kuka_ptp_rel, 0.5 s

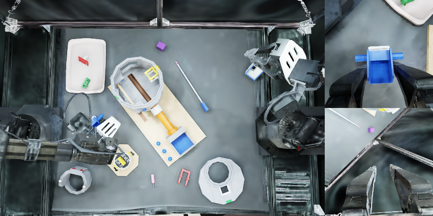R joints -37 -38 23 3 60 -103, 179 -220 350, 39 57 -72, 26 68 68, 24. L joints -11 9 33 19 77 -156, 19 232 55, 40 40 -83, 71 -70 0, 40. Camera 7 6 846, 10 -2 -99, 0 -100 2

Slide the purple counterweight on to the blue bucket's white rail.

R: GRIP(25.2)
L: PTP_REL {A1 -10.20, A2 -6.66, A3 11.64, A4 13.02, A5 -11.74, A6 15.52}
L: GRIP(0.0)
